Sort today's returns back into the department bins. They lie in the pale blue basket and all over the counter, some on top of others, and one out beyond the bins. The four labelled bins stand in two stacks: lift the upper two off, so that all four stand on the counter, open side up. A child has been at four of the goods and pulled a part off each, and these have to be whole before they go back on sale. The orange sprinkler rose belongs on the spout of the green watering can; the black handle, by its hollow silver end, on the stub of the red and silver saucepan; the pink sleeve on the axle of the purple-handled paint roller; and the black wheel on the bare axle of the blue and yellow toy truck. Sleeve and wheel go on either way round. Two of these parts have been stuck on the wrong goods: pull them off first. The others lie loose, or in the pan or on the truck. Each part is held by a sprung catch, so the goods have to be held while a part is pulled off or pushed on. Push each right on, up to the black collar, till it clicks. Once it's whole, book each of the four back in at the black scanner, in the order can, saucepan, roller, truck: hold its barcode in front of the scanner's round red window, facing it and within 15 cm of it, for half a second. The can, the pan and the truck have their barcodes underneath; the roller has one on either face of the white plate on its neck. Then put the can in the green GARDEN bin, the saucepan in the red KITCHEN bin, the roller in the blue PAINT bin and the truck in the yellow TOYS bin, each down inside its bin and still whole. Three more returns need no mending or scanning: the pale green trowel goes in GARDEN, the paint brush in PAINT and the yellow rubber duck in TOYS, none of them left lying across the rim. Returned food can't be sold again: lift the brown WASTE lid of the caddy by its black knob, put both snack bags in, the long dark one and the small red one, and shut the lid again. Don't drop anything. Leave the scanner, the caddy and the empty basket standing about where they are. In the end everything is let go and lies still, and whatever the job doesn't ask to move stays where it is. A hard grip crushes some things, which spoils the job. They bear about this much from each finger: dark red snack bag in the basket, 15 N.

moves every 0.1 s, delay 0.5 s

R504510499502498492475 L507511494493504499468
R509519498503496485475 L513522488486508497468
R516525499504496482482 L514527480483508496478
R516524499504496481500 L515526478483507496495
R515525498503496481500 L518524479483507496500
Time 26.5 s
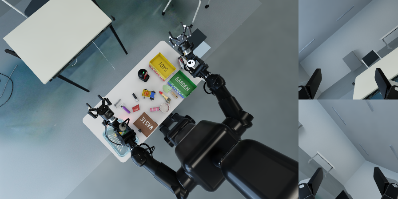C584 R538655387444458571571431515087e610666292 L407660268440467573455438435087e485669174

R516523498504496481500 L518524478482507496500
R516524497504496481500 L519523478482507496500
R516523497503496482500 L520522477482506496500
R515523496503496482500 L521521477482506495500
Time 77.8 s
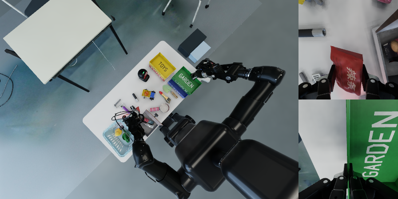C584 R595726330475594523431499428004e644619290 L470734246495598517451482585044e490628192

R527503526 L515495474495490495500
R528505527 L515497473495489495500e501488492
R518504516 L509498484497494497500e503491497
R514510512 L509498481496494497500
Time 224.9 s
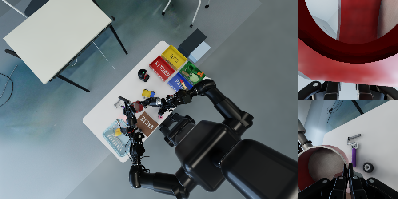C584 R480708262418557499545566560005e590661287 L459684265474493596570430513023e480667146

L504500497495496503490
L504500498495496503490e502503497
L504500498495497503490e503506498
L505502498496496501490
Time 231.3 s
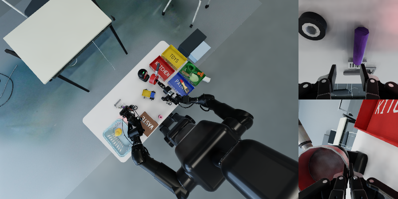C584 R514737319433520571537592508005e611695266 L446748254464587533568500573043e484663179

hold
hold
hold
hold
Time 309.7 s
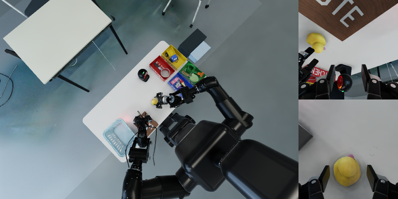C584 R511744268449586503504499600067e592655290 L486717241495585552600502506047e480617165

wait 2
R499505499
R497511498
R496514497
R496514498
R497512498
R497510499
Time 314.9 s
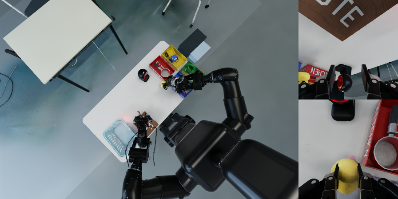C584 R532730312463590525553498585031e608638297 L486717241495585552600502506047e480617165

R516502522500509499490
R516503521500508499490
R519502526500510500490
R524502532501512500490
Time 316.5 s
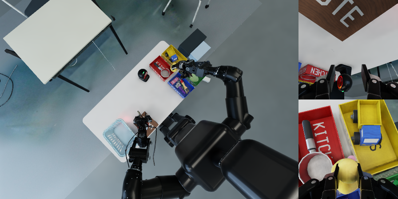C584 R557729353483588543589495545031e614639298 L486717241495585552600502506047e480617165

R508502510501504500490
R507503507500503500490
R506503506500503500490e502510499
R505503505500503500490e502510499
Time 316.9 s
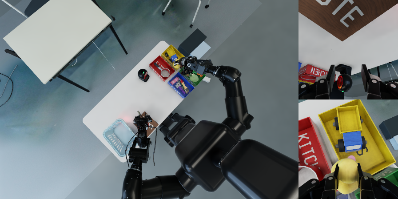C584 R563729361488588546594495533031e615643298 L486717241495585552600502506047e480617165

R507505504500503499490
R506503504500502499490
R504502504500502500490
R503502502
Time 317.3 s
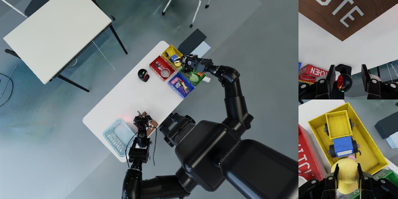C584 R566729366491587548596495527031e615644298 L486717241495585552600502506047e480617165

R501503500
R500503499
R500503499
R500502498
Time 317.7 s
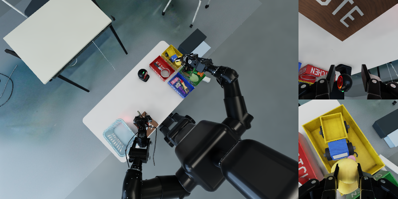C584 R568729368493587549597495523031e615646298 L486717241495585552600502506047e480617165

R500502499
hold
hold
hold
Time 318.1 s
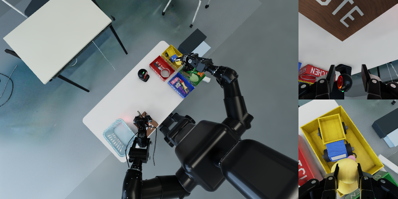C584 R569729369493587549597495522031e615647298 L486717241495585552600502506047e480617165

hold
hold
R501509501
R501518502499501500490
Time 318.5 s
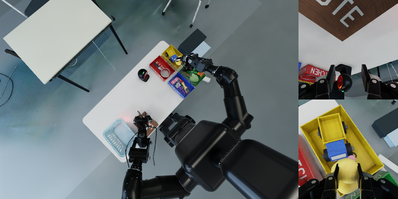C584 R569729369493587549597495522031e614647298 L486717241495585552600502506047e480617165

R502524501
R501524499
R501524499
R501521499
R501515499
R500512499e495515495
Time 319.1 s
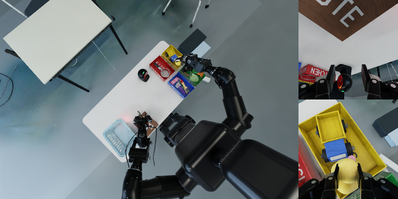C584 R569734369493587548597496522031e612650297 L486717241495585552600502506047e480617165

R501511500e495514495
R501513498
R501510499
R500508500
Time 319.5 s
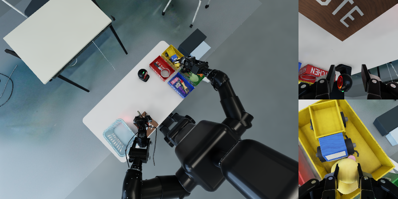C584 R569742369493587548598496522031e609656295 L486717241495585552600502506047e480617165

R501508500
R500508500
R501506499
R500503499
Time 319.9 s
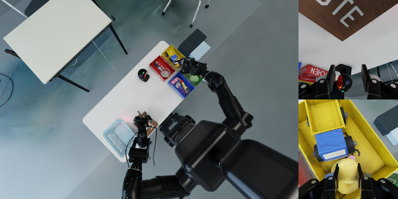C584 R569746369493587548598496522031e606660294 L486717241495585552600502506047e480617165

hold
hold
hold
hold
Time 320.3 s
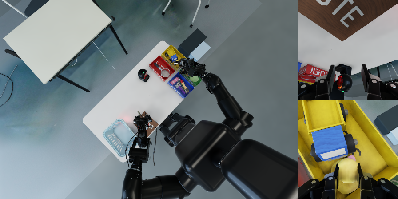C584 R569749369493587548598496522031e604662292 L486717241495585552600502506047e480617165

R501500501500500500522
R501500501500500500522
R501500500500500500519
R500500499500500500505
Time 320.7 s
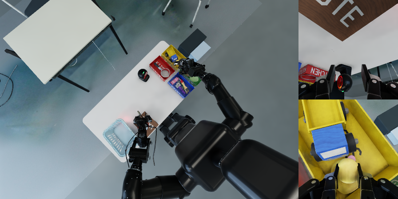C584 R569749369493587548598496522031e603663292 L486717241495585552600502506047e480617165

hold
hold
hold
R500487498
R500475496
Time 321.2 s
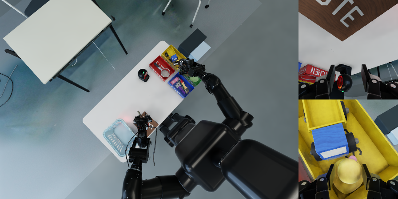C584 R569749369493587548597495522051e603663292 L486717241495585552600502506047e480617165

R500461495500499502500
R501457492500498503500
R499463484500495508500
R497472476500493512500
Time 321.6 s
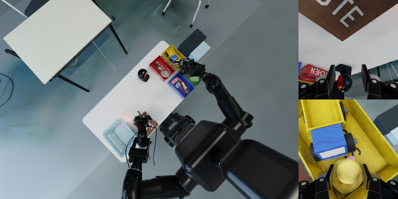C584 R569749368494588548597495522051e605662293 L486717241495585552600502506047e480617165

R500483479500494509500
R502488477500494508500
R497488471500493511500
R499490471500494510500
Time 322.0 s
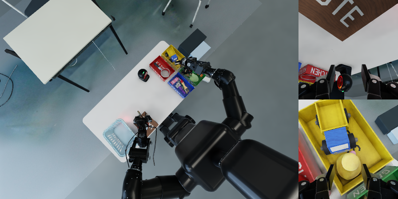C584 R568736364489588547597499525051e618652297 L486717241495585552600502506047e480617165

R500490471500495509500
R498489468500494510500
R498489467500494509500
R499490467500495509500
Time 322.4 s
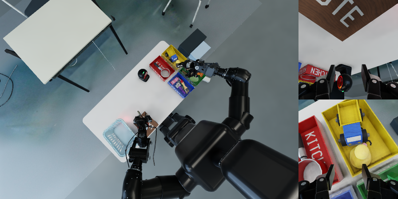C584 R566729354471585544593514534051e633645297 L486717241495585552600502506047e480617165

R497489466501494510500e523496489
R498491468500494509500e520497490
R502497479499497504500
R502497484500498503500
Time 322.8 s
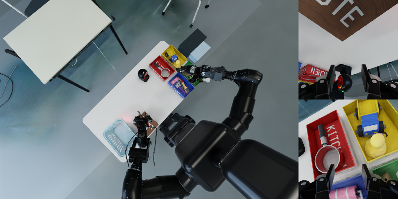C584 R564724341455579541587528542051e644642294 L486717241495585552600502506047e480617165

R498494484501498505500
R499496482500497504500
R501497485500498503500
R501497489500498503500
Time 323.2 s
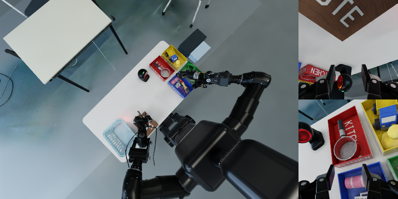C584 R562720328442572537579538549051e651640290 L486717241495585552600502506047e480617165

R501499491
R501499492500499501500
R500498492500499502500
R500499492
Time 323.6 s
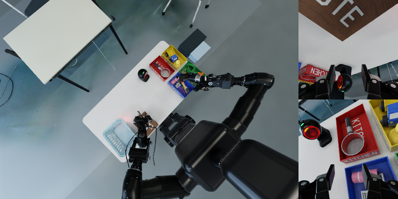C584 R561718322436568536575543551051e654639289 L486717241495585552600502506047e480617165

R500499492500499501500
R500500495
R501501498
hold
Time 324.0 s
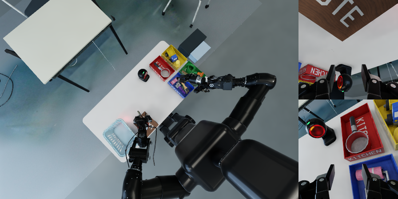C584 R561716319433566535572545553051e655638288 L486717241495585552600502506047e480617165

hold
hold
hold
hold
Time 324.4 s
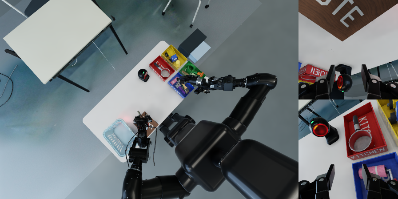C584 R561716317432565534571546553051e656637288 L486717241495585552600502506047e480617165

hold
hold
hold
hold
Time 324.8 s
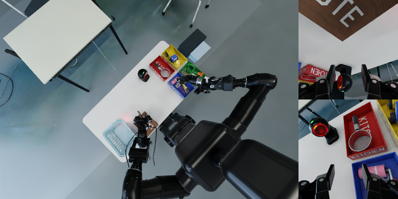C584 R561716317432565534571546553051e656637288 L486717241495585552600502506047e480617165

hold
hold
hold
hold
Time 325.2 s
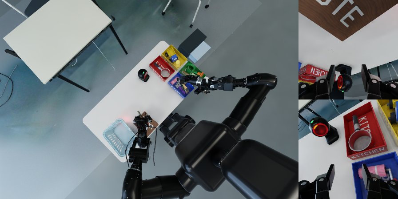C584 R561716317432565534571546553051e656637288 L486717241495585552600502506047e480617165

hold
hold
hold
hold
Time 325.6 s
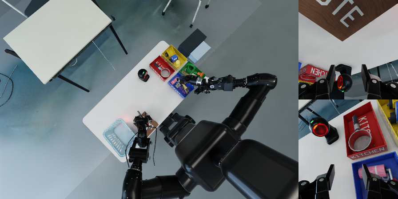C584 R561716317432565534571546553051e656637288 L486717241495585552600502506047e480617165

done
